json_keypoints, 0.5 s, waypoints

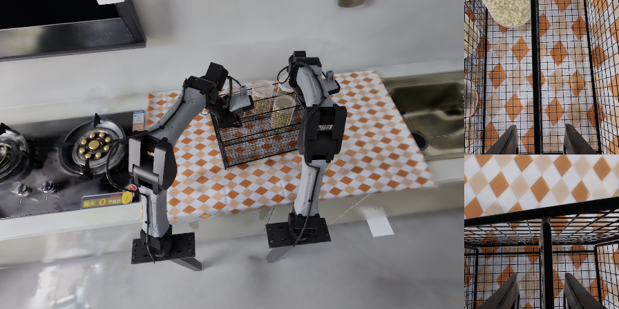R 419 -368 148, 4 -56 -82, -99 -14 5, 32. L 372 -67 172, 7 -54 -84, -99 -13 0, 32. Camera -152 -7 891, 48 -3 -88, -11 -99 -2
{"right": {"points": [414.0, -300.2, 247.0, 444.7, -364.3, 146.9, 393.1, -371.4, 149.2]}, "left": {"points": [363.1, -1.3, 272.1, 346.1, -70.0, 171.7, 398.0, -63.0, 171.8]}}

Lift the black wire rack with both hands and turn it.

{"right": {"points": [409.1, -302.7, 258.7, 444.4, -366.3, 159.8, 392.7, -373.8, 159.9]}, "left": {"points": [365.3, -0.9, 266.1, 350.1, -69.7, 165.5, 401.1, -61.5, 165.5]}}
